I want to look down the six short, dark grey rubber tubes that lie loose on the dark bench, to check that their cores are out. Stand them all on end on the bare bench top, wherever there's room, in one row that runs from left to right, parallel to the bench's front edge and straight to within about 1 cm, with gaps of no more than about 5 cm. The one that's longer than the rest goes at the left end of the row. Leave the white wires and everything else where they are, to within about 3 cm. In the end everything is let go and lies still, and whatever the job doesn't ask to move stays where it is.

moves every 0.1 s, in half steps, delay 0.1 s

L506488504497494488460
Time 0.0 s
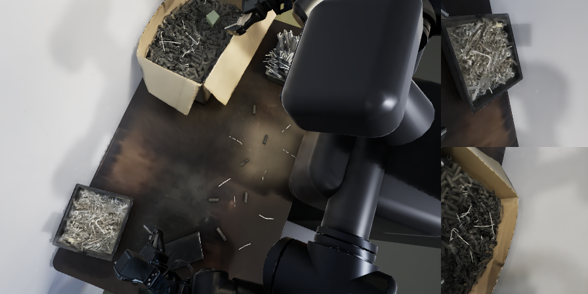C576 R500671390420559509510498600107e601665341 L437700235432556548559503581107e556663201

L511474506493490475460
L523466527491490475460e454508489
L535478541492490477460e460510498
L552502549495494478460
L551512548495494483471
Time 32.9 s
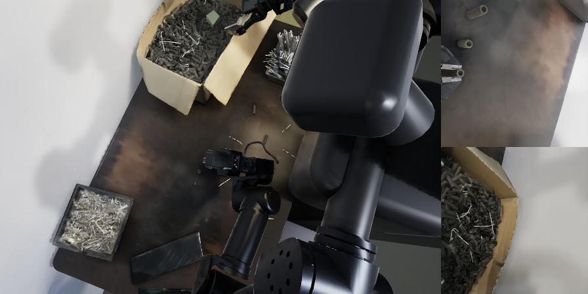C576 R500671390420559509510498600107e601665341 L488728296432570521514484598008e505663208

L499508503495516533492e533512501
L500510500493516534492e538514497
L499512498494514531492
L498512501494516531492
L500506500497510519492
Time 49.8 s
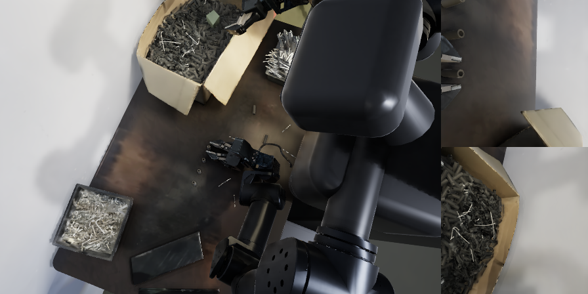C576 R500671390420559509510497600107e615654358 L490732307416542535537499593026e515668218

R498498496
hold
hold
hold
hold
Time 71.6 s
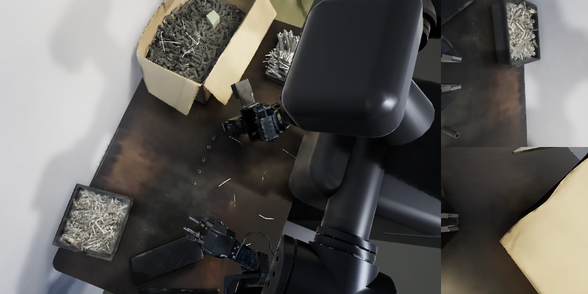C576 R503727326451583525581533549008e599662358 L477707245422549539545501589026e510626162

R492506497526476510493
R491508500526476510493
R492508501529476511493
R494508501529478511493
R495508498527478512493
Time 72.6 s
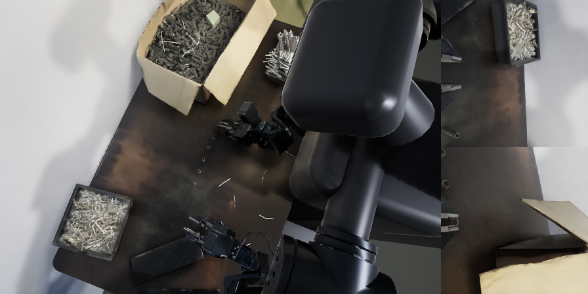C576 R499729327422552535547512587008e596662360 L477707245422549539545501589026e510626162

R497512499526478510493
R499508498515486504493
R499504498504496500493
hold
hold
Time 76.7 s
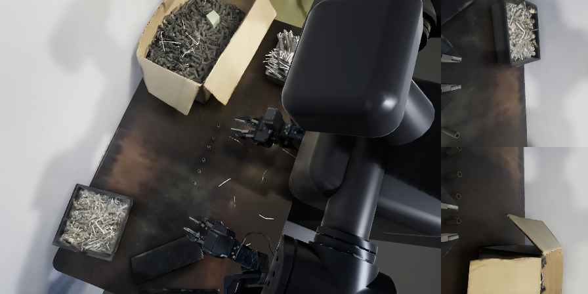C576 R511715322415542533536501593027e605656365 L477707245422549539545501589026e510626162

hold
hold
hold
hold
hold
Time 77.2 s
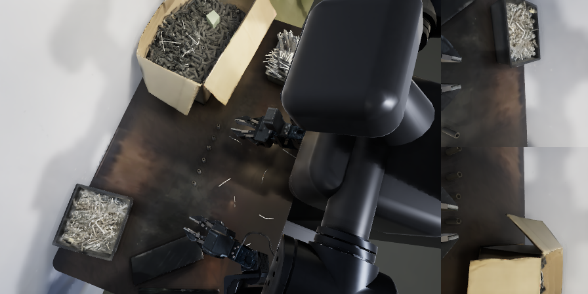C576 R511715322415542533536501593027e605656365 L477707245422549539545501589026e510626162

done
